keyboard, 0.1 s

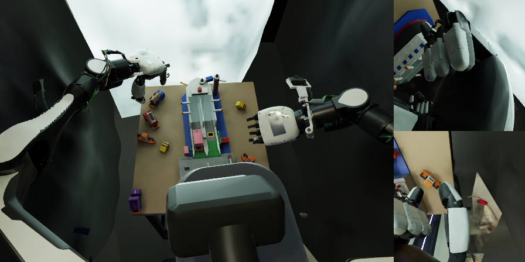R 212 639 353, 1 97 -25, 100 1 9, 27, tips 43 100 66, 46 47 72, 22 75 5, 35 74 -9, 46 75 -28. L -146 667 551, 40 86 -30, 64 -3 77, 79, tips 34 -126 75, 37 -21 79, 22 -73 14, 35 -74 -2, 50 -73 -16. Camera 765, 1 86 51, 100 -1 0

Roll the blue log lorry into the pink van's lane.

R> z4 thumb 0 1 0 L> a3 f4 w4 q1 z5
